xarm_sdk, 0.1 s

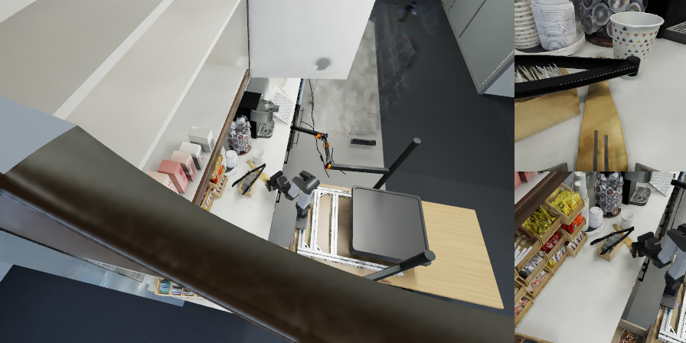R 259 -192 214, 73 -58 -36, -62 -79 0, 71. Camera 156 680 1719, 12 -53 -84, -98 -22 0
arm.set_servo_cartesian([258.6, -191.5, 214.0, 179.8, -68.9, -37.9])
arm.set_gripper_position(820)

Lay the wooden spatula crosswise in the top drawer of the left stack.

arm.set_servo_cartesian([257.6, -191.0, 211.8, 179.7, -68.5, -37.9])
